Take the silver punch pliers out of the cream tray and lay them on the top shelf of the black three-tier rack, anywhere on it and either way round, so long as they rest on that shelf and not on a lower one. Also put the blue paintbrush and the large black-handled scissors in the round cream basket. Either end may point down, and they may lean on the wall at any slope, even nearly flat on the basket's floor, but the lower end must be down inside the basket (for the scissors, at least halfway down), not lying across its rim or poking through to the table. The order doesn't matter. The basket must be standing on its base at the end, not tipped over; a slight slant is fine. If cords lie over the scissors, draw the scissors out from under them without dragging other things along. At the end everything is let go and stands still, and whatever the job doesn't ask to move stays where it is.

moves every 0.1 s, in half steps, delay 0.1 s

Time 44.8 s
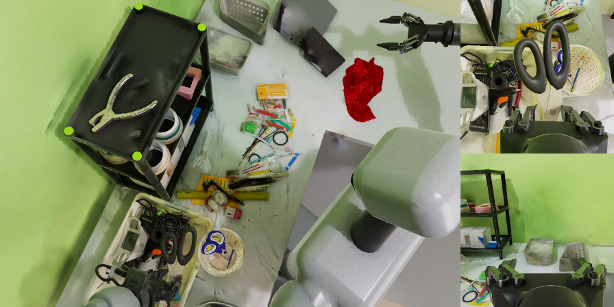C571 R614744432407527524525500597090e692751330 L464760260528589537592486464040e515654196

L553484532520504491490
L552490530519504492490
L560494534519504489490
L561494533519504489490
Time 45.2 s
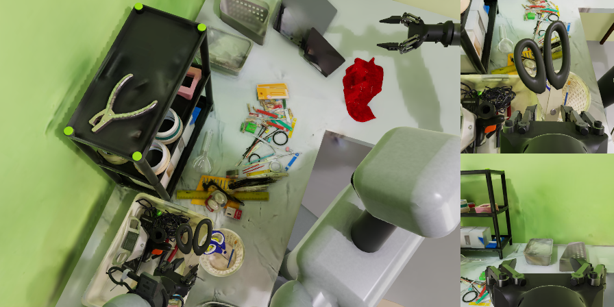C571 R614744432407527524525500597090e692751330 L476758267536580549590485459040e518657188

L561494533518504490490
L561496533518504490490
L557496531518504490490
L537498518510502493490
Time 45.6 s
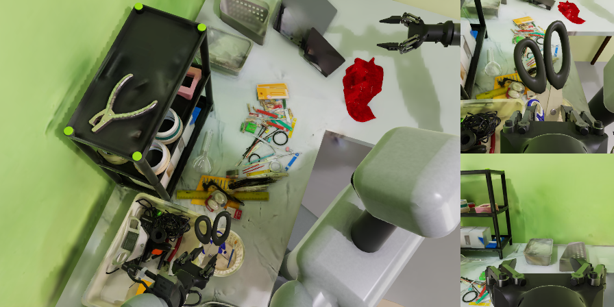C571 R614744432407527524525500597090e692751330 L488757274542570557588484455040e520661184

L529498514507502495490
L527496515509502496490
L527496515509502496490
L522498514508502497490
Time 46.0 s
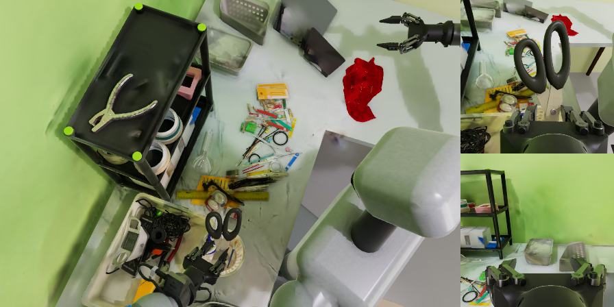C571 R614744432407527524525500597090e692751330 L494757277545566560587484453040e520663181

L518498512506502498490
L516498509505500497490
L513496508
L513498508503500498490
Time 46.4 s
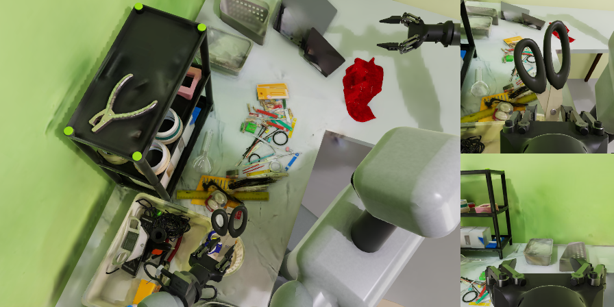C571 R614744432407527524525500597090e692751330 L497757279547563562586483452040e520664180

L513498508506502498490
L512498507
L505498504
hold
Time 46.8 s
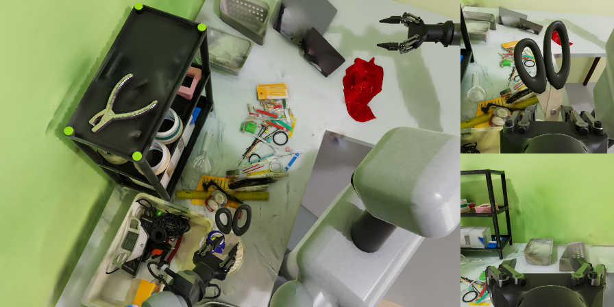C571 R614744432407527524525500597090e692751330 L500756281548560563585484451040e519665179

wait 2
L502528499502500496490
L505558497506502491490
L511566495507504488490
L508566497503502493490
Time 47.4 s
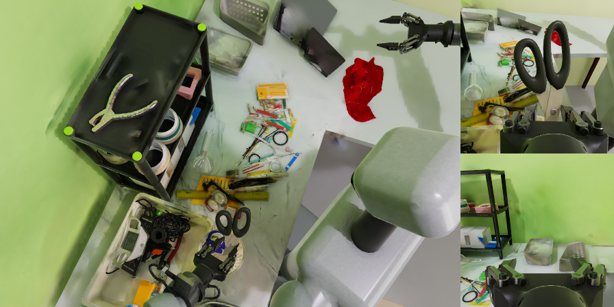C571 R614744432407527524525500597090e692751330 L500765280551556565584482449040e512668178

L503568498
L504562499
L504538499
L504530499
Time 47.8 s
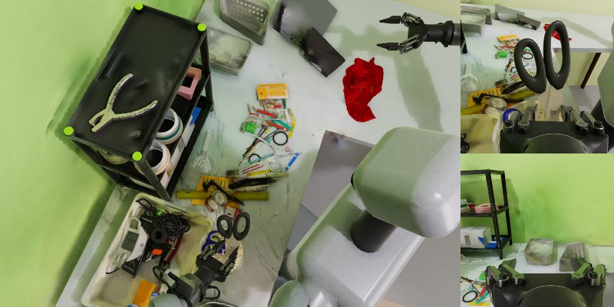C571 R614744432407527524525500597090e692751330 L501777280552556565584482449040e503673179

L502532499
L502532499
L500526500
L497522499
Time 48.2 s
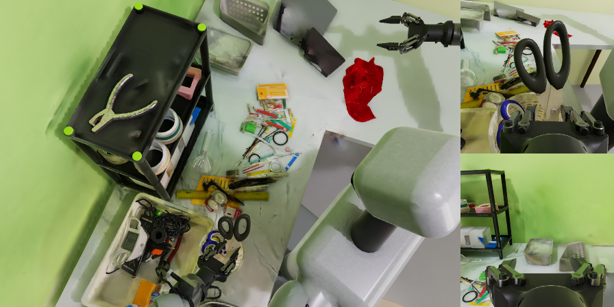C571 R614744432407527524525500597090e692751330 L501782280552556565584481449040e499675179

L499518498
L497516499
L497516499
L497516499
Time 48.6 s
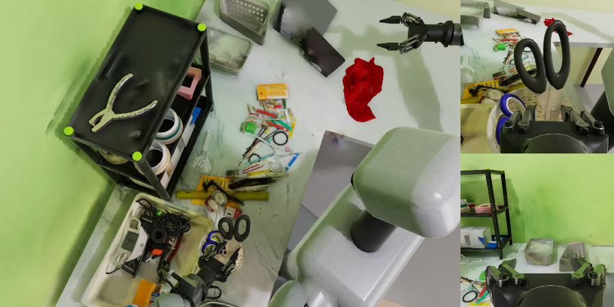C571 R614744432407527524525500597090e692751330 L501786281552556565584481449040e496677179

L499512498
L499506498
L499504498e500508493
L497502499e500508493
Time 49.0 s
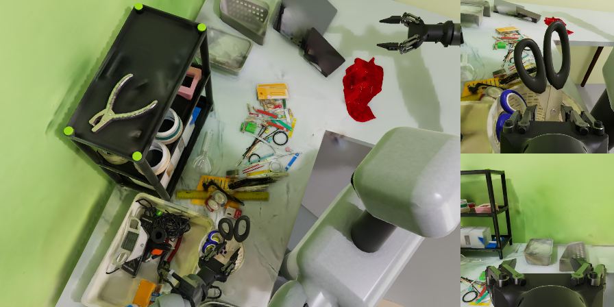C571 R614744432407527524525500597090e692751330 L501788280552556565584481449040e495679178

hold
hold
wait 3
L500500500500500500514
L500500500500500500514
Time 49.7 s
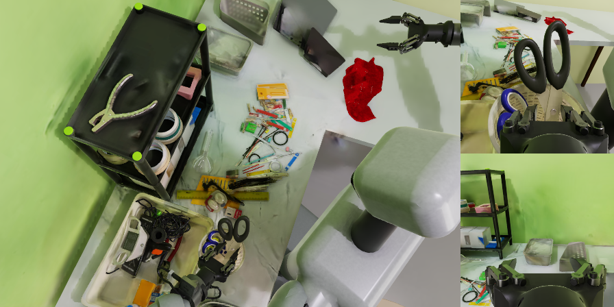C571 R614744432407527524525500597090e692751330 L501788280552556565584481449040e495679178

L500500500500500500511
hold
hold
hold
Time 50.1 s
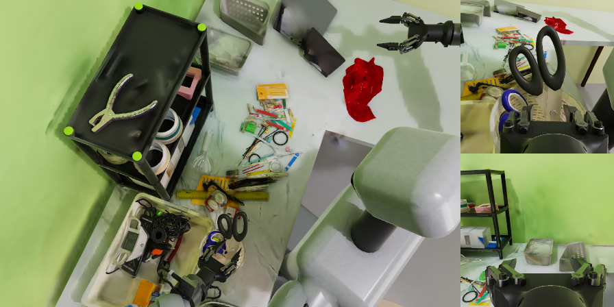C571 R614744432407527524525500597090e692751330 L501787280552556565584481449052e495679178

hold
L498496497
L495492493
L488480486
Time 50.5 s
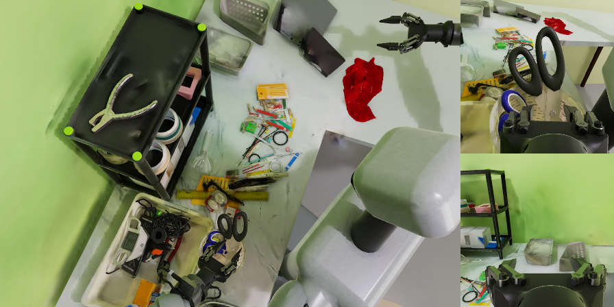C571 R614744432407527524525500597090e692751330 L501787280552555565584481448052e496678178

L482472481
L474456472
L470442467
L465432463
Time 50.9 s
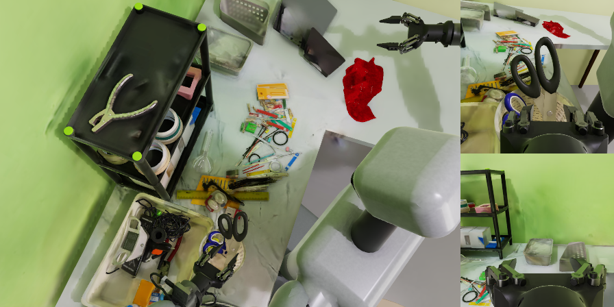C571 R614744432407527524525500597090e692751330 L497777275553555565583481448052e503673178

L463426460
L460424459
L459422461
L473456478
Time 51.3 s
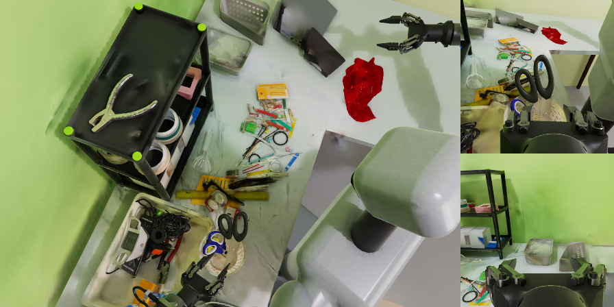C571 R614744432407527524525500597090e692751330 L491761267553555564583480448052e513668178

L485488493
hold
hold
hold
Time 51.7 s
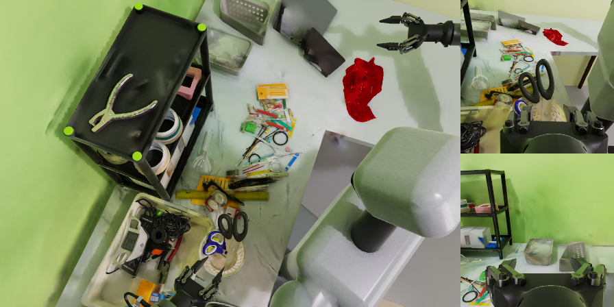C571 R614744432407527524525500597090e692751330 L489760266552556565584481449052e515667178

hold
hold
hold
hold
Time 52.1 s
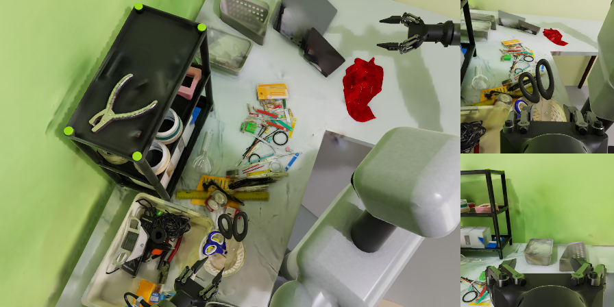C571 R614744432407527524525500597090e692751330 L489760266552556565584481449052e515667178

hold
hold
hold
hold
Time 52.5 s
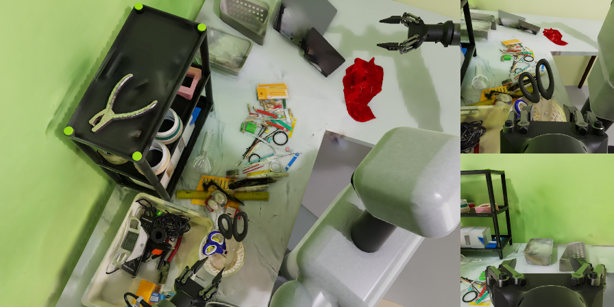C571 R614744432407527524525500597090e692751330 L489760266552556565584481449052e516667178

hold
hold
hold
hold
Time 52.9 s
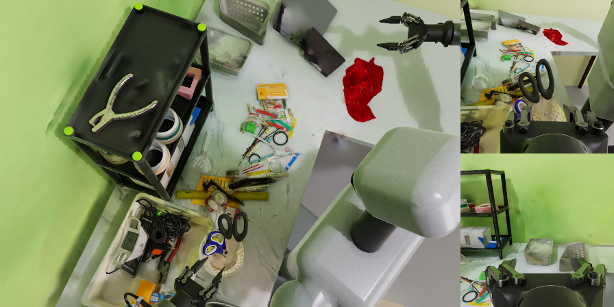C571 R614744432407527524525500597090e692751330 L489760266552556565584481449052e516667178

done
